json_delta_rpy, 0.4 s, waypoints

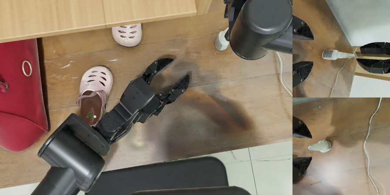R 444 -206 160, -1 0 -100, -99 16 1, 38. L 371 -74 89, 52 -74 -42, -82 -57 0, 44. Camera 160 30 1069, 16 -2 -99, -15 -99 0

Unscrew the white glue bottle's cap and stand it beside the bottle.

{"right": {"position": {"x": -0.1, "y": -0.2, "z": -0.1}, "rotation": {"roll": 0.0, "pitch": 0.1, "yaw": -0.1}, "grip": 0.38}, "left": {"position": {"x": 29.1, "y": -74.3, "z": -30.9}, "rotation": {"roll": 0.2, "pitch": -0.1, "yaw": -0.2}, "grip": 0.66}}
